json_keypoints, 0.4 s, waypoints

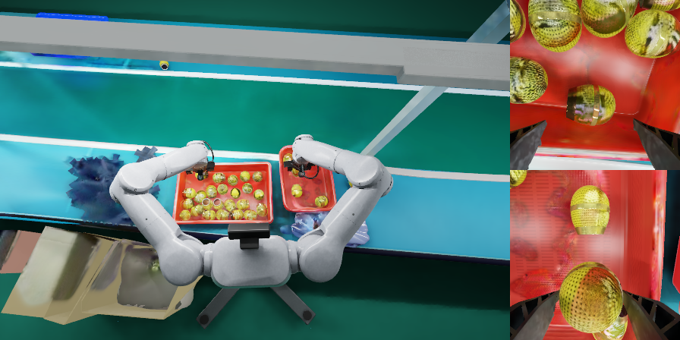R 405 -228 123, -1 0 -100, -1 100 0, 54. L 429 247 98, 6 12 -99, -16 98 11, 78. Camera -14 -18 1310, 34 0 -94, -3 -100 -1
{"right": {"points": [405.3, -227.9, 243.1, 404.8, -265.4, 123.2, 404.4, -191.2, 122.9]}, "left": {"points": [421.0, 232.3, 216.9, 421.0, 295.0, 103.6, 436.3, 199.1, 92.6]}}

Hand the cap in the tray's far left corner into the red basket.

{"right": {"points": [406.1, -229.2, 221.6, 405.5, -252.0, 101.7, 405.4, -207.3, 101.6]}, "left": {"points": [423.1, 243.5, 196.6, 425.5, 301.2, 80.5, 436.3, 203.8, 73.9]}}
